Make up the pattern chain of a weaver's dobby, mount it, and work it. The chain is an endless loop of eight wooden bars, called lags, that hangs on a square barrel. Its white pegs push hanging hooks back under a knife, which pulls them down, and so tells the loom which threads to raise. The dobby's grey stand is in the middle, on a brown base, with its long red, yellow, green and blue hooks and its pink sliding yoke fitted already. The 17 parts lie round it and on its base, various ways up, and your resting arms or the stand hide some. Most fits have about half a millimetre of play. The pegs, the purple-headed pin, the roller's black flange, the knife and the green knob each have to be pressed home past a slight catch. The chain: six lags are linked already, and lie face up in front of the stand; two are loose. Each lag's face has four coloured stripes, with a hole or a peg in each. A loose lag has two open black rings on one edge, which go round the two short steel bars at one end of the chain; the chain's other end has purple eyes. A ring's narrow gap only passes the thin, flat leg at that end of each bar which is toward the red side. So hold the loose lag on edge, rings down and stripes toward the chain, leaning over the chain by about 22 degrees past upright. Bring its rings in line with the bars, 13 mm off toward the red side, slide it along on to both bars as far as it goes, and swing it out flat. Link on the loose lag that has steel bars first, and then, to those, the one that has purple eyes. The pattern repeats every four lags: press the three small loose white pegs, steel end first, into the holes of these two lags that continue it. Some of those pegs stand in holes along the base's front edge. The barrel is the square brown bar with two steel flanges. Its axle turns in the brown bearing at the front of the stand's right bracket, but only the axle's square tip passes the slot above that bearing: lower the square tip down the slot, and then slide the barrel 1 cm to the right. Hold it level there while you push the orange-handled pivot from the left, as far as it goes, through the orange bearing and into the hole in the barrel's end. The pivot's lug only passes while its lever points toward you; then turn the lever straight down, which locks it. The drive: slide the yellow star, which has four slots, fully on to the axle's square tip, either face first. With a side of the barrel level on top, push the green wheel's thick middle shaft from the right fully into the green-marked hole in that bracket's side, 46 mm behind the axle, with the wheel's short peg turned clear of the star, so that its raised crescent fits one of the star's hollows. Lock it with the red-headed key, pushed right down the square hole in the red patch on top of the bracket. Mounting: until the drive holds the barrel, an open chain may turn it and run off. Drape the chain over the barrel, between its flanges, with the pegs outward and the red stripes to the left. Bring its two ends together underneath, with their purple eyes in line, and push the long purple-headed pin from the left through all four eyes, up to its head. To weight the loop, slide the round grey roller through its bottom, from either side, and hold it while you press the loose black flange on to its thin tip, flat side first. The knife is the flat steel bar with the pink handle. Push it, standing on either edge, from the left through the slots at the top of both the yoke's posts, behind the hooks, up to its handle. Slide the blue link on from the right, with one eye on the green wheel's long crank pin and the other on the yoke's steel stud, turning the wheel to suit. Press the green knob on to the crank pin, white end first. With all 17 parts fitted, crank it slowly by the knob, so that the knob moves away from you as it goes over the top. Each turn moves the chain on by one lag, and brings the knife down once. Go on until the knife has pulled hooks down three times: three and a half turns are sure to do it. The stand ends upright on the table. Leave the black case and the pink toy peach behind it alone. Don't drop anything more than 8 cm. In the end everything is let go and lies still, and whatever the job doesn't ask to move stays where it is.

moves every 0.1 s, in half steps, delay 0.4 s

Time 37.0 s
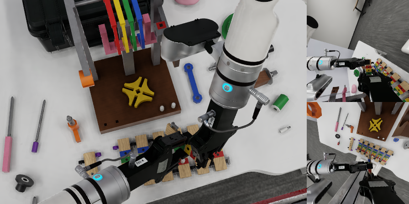C570 R522667289484586451575543551009e577590299 L515669297574542552486586451032e443608209

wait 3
L495496496
L488492492
L482494489
L484494489
L486492490
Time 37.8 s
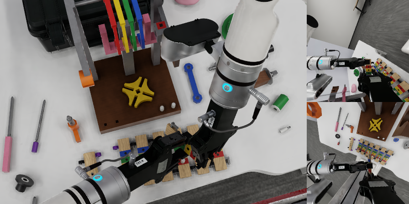C570 R522667289484586451575543551009e577590299 L515669297574542552486586451032e443608208

L488492492
L491496495
L491496495
L491496493
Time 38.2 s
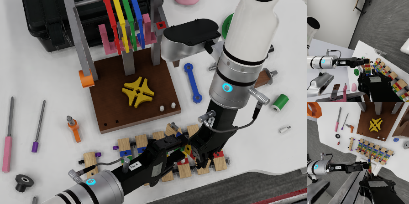C570 R522667289484586451575543551009e577590299 L512668295574542552486586451032e441607207

L489496495
L491496495
L491496495
L493496496
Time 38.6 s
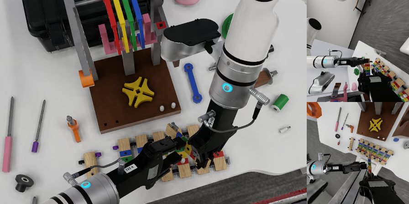C570 R522667289484586451575543551009e577590299 L511667294574542552486586451032e440606205

L493496496
L493496496
L493496496
L493496496
